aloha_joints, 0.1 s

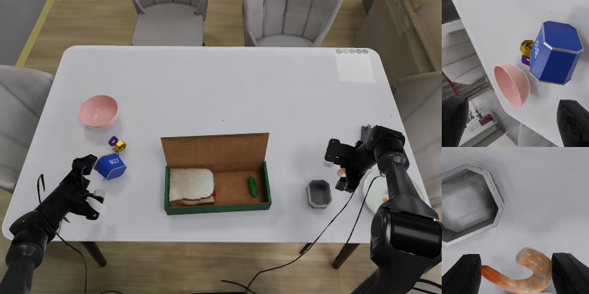R joints -15 105 -78 8 64 -85, 357 -369 82, 5 8 -100, 92 -40 1, 52. L joints 26 76 -31 85 -31 46, 341 336 158, 84 -15 -52, -41 44 -80, 67. Camera -3 -5 896, 49 -1 -87, -1 -100 1
[0.451, 1.318, -0.548, 1.488, -0.540, 0.801, 0.81, -0.262, 1.839, -1.363, 0.133, 1.125, -1.489, 0.62]

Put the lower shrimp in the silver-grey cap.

[0.451, 1.318, -0.548, 1.488, -0.540, 0.801, 0.81, -0.190, 1.779, -1.260, 0.130, 1.091, -1.489, 0.59]
